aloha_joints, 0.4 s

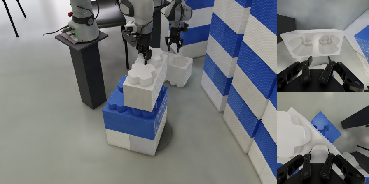R joints 25 16 -15 -151 13 164 107, 412 -257 550, -3 -2 -100, -94 35 2, 55. L joints 0 65 -2 -135 -150 147 49, 237 247 283, 16 -30 -94, 97 23 10, 63. Camera 1208 -1091 1353, -53 52 -67, 72 69 -4
[-0.005, 1.137, -0.029, -2.348, -2.616, 2.557, 0.856, 0.72, 0.433, 0.278, -0.262, -2.628, 0.236, 2.864, 1.871, 0.62]

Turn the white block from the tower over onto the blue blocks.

[-0.053, 1.206, -0.035, -2.267, -2.617, 2.641, 0.768, 0.73, 0.403, 0.334, -0.218, -2.600, 0.277, 2.919, 1.848, 0.16]
